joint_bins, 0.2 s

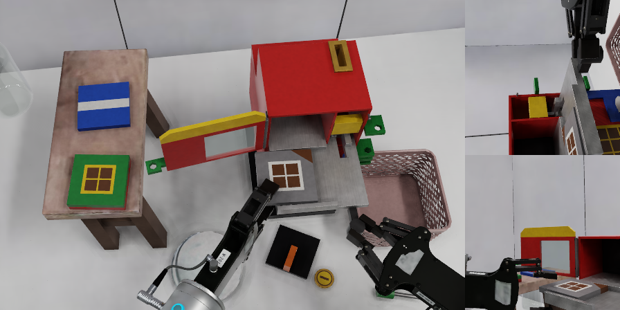R joints -19 109 -119 -67 -23 -54 31, 310 -99 219, 73 68 -3, 68 -73 0, 18. L joints -11 -103 161 81 110 -40 -52, 358 13 224, 78 -62 -12, -10 7 -99, 48. Camera 109 81 834, 46 -6 -88, -12 -99 0

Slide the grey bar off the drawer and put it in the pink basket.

128 128 128 128 128 128 128 0 122 125 137 107 143 106 105 202
